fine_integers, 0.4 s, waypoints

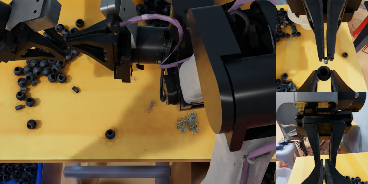R 270 23 183, 7 100 0, 100 -7 -2, 2. L 274 54 156, -6 -78 -62, -100 8 1, 16. Camera -150 -74 755, 50 0 -87, 0 -100 0
26968,2309,18261,-12715,-11650,-12448,231,27390,5445,15607,16090,-17286,7726,1634

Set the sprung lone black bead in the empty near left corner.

27273,3122,17843,-12741,-11616,-12388,0,27312,5486,15645,16093,-17335,7700,0
